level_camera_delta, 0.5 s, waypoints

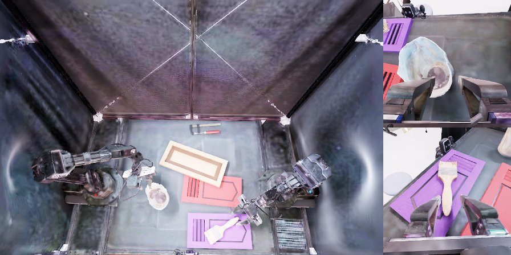R 226 1181 58, -74 49 -47, -55 -4 83, 42. L -216 1105 199, 19 77 -61, -98 16 -11, 37. Camera 1241, 1 90 43, 100 -1 0

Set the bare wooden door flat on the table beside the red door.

R486484574552494474499 L539460605507526501501
